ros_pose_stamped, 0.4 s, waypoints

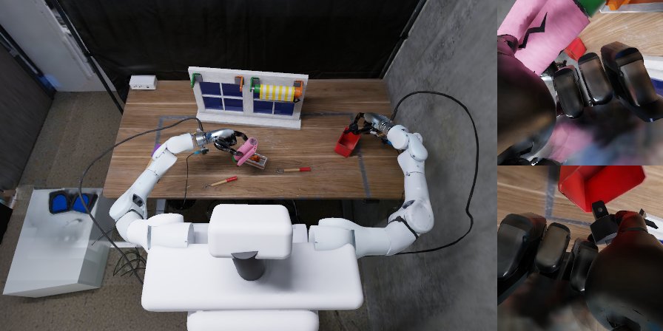R 610 -466 167, 13 42 -90, -96 27 -1, 36, tips -24 -139 245, -24 -187 246, -5 -142 145, 21 -138 143, 37 -147 131. L 458 42 217, -50 -77 -39, 86 -47 -20, 40, tips -44 142 232, -45 194 230, -20 155 132, 0 156 130, 15 166 116. Camera -180 -10 1308, 46 2 -89, 2 -100 -2
right_pose: {position: {x: 0.6100, y: -0.4662, z: 0.1669}, orientation: {x: -0.589, y: 0.776, z: 0.133, w: 0.183}}
right_gripper: {position: 0.0360}
right_thumb: {thumb_x: -0.0236, thumb_y: -0.1389, thumb_z: 0.2446}
right_index: {index_x: -0.0235, index_y: -0.1874, index_z: 0.2457}
right_middle: {middle_x: -0.0051, middle_y: -0.1421, middle_z: 0.1448}
right_ring: {ring_x: 0.0205, ring_y: -0.1379, ring_z: 0.1434}
right_little: {little_x: 0.0367, little_y: -0.1474, little_z: 0.1311}
left_pose: {position: {x: 0.4580, y: 0.0417, z: 0.2168}, orientation: {x: 0.686, y: 0.473, z: -0.513, w: 0.210}}
left_gripper: {position: 0.0402}
left_thumb: {thumb_x: -0.0445, thumb_y: 0.1420, thumb_z: 0.2319}
left_index: {index_x: -0.0452, index_y: 0.1936, index_z: 0.2302}
left_middle: {middle_x: -0.0197, middle_y: 0.1546, middle_z: 0.1324}
left_ring: {ring_x: 0.0002, ring_y: 0.1556, ring_z: 0.1302}
left_little: {little_x: 0.0148, little_y: 0.1660, little_z: 0.1160}

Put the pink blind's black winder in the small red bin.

right_pose: {position: {x: 0.6077, y: -0.4803, z: 0.1319}, orientation: {x: -0.585, y: 0.780, z: 0.130, w: 0.179}}
right_gripper: {position: 0.0127}
right_thumb: {thumb_x: -0.0237, thumb_y: -0.1388, thumb_z: 0.2446}
right_index: {index_x: -0.0236, index_y: -0.1877, index_z: 0.2457}
left_pose: {position: {x: 0.4574, y: 0.0418, z: 0.2164}, orientation: {x: 0.686, y: 0.472, z: -0.513, w: 0.209}}
left_gripper: {position: 0.0154}
left_thumb: {thumb_x: -0.0444, thumb_y: 0.1419, thumb_z: 0.2319}
left_index: {index_x: -0.0453, index_y: 0.1937, index_z: 0.2302}
